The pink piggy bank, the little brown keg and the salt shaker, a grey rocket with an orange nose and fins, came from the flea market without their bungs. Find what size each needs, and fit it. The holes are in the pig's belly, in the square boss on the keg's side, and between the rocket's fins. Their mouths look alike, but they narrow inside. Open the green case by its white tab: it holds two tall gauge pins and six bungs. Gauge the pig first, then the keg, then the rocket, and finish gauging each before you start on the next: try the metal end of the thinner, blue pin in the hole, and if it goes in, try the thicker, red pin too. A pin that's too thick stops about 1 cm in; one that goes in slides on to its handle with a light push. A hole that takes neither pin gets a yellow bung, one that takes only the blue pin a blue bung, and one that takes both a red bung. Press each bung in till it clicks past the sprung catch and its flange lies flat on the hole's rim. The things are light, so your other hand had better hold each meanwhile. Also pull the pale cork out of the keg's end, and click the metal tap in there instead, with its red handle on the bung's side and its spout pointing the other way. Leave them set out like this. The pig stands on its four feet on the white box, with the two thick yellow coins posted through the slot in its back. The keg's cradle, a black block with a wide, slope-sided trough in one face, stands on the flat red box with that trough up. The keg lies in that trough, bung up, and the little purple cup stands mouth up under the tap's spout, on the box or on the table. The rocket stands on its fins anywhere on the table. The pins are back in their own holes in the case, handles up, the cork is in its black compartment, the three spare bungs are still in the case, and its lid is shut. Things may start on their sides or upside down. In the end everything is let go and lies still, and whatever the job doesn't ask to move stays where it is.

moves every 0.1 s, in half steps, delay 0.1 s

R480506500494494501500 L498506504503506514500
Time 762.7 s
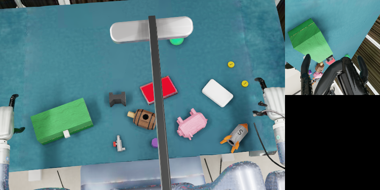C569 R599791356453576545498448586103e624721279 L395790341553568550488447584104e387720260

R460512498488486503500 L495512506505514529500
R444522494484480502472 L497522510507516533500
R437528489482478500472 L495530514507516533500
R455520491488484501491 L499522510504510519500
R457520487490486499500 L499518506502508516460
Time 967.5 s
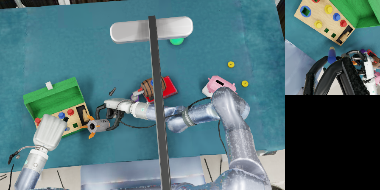C569 R464816339434535433433513573043e564737328 L428797330533592521544466583017e386716263

L438532514483504526490
L449524511488502523490
L457522504488502521490
L462520500486504519490
L464518498486502519490
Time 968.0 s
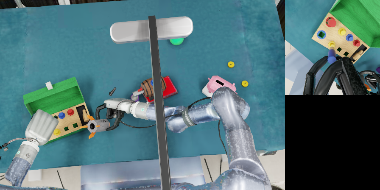C569 R464816339434536433433513573043e564737328 L415804332513599508551486585017e387709269

L474512497491502513490
L484512496493502507490
L484514496495500508490
L486514497497500506490
L490512497498500504490
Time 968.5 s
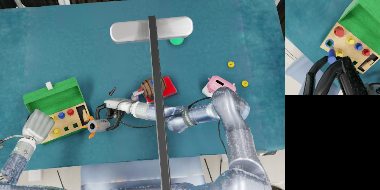C569 R464816339434536433433513573043e564737328 L409808332503600501553497585017e387706272

L490512497496502504490
L494508497
L498508498
L500512498
L500510498
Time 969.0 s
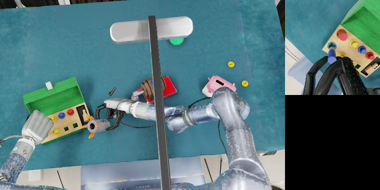C569 R464816339434536433433513573043e564737328 L408810331501600499554500584017e388707272

L500504498
hold
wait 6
L498504500
L498508500
L500508500
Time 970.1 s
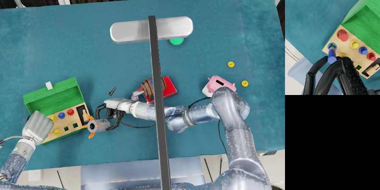C569 R464816339434536433433513573043e564737328 L407812331501600499554500584017e387709272

L502508500
L502508500
L500508500
L500512500
L500514500
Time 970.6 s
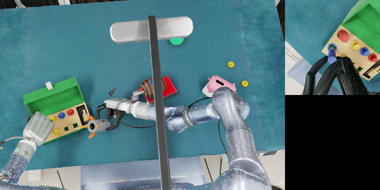C569 R464816339434536433433513573043e564737328 L407814331501600499554500584017e387711272

L500508500
L500508500
L500512500
L500512500
L500512500
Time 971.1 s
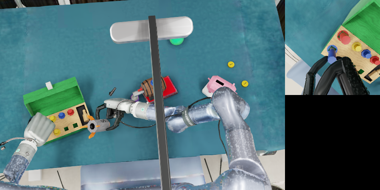C569 R464816339434536433433513573043e564737328 L407817331501600499554500584017e387714273

L502514500
L502512500
L500506500
hold
hold
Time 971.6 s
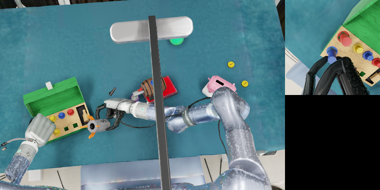C569 R464816339434536433433513573043e564737328 L407819331501600499554500584017e388716273

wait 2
L500498500500498500521
L500498500500498500521
L500494500500500500514
L500490500502500500505
L500480500
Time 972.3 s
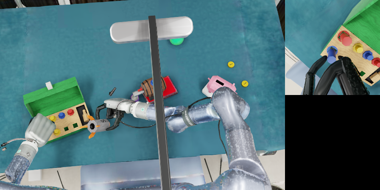C569 R464816339434536433433513573044e564737328 L407818331501600499553500585025e388715273

L498474500
L496470502
L500470502
L516482500490496495496
L531494495483492488500
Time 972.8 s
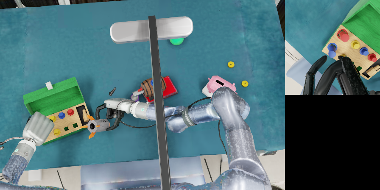C569 R464816339434536433433513573044e564737328 L408813331502600498553500585025e387710272

L541508508484492484500
L540520518486492482500
L529514515493496489500
L517516514497498488500
L514522518498496480500
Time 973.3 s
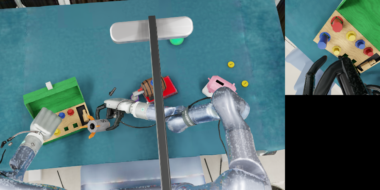C569 R464816339434536433433513573044e564737328 L416815333516598488547503588025e389708277

L511516513499500488500
L508516503
L508520499
L506516499
L504512498
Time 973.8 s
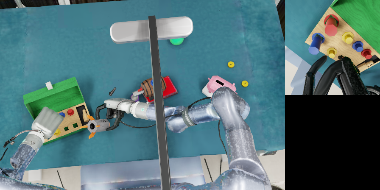C569 R464816339434536433433513573044e564737328 L418820335523596488547500588025e389713278

L504514498
L504516496
L502512496
L502510496
L504512498
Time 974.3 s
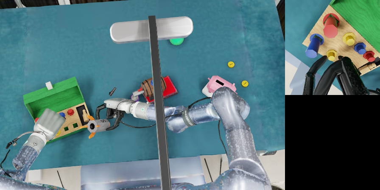C569 R464816339434536433433513573044e564737328 L419823334523596488547500588025e389716278

L502510498
L500504498500500502475
L500500498500500502475
L502500498500500500491
L502500500500500500491
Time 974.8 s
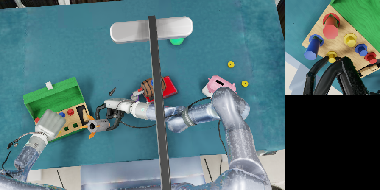C569 R464816339434536433433513573044e564737328 L419824334522597488547500588014e389718278

L502500500500500500491
L500500498
L500500498
L500500500
hold
L500490500
L500478500
L500472500
L498472502
L502464502505498490491
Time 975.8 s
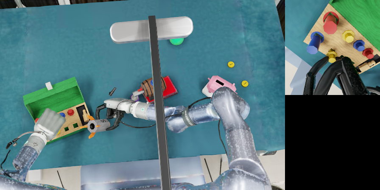C569 R464816339434536433433513573044e564737328 L420820334523597488547500588014e389714278

L505454507510496481491
L517444506514498477491
L528436505517500476491
L547434497519502476491
L559434490521504476491
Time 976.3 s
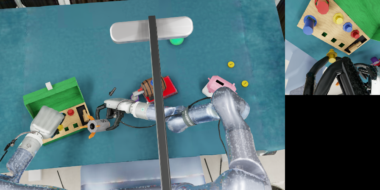C569 R464816339434536433433513573044e564737328 L426807334542591497544482588014e388711273

L568442485521506474491
L568452483521506476491
L558468484518508478491
L543482488516508482491
L531490491514506485491
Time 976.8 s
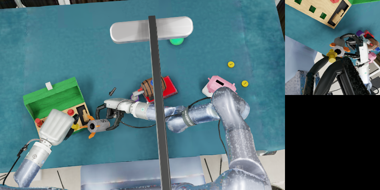C569 R464816339434536433433513573044e564737328 L442795331560579509543458580014e387716268

L521492494509504491491
L516500500509506491491
L516506502511508489491
L516508502511508489491
L516506502509506491491
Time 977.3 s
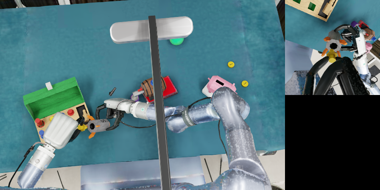C569 R464816339434536433433513573044e564737328 L447795330569572512542447574014e388725267

L512504501507504493491
L510504503
L508508505
L508508505
L502504504
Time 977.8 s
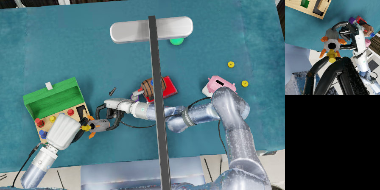C569 R464816339434536433433513573044e564737328 L450797330572568513541443571014e390731268

hold
hold
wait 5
L500500502504498498491
L498500504509496495491
L502504500505498494491
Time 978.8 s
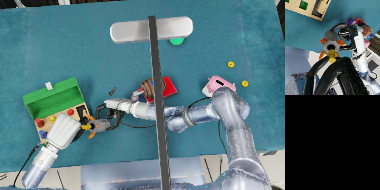C569 R464816339434536433433513573044e564737328 L450797331573567515540441570014e390733268

L504506500
L508508503
L510510505
L508510505
L506510505
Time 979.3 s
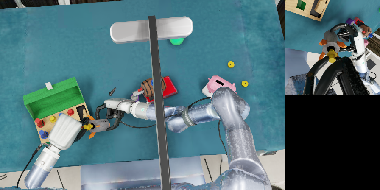C569 R464816339434536433433513573044e564737328 L451799332574566516539439569014e391736268

L508510505
L506506503
L506506503
L506510505
L508510505
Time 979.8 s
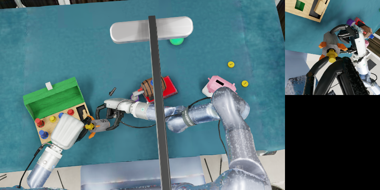C569 R464816339434536433433513573044e564737328 L452801332574566516539439569014e392739268

L508510503
L508508503
L508508503
L510508505
L510510505
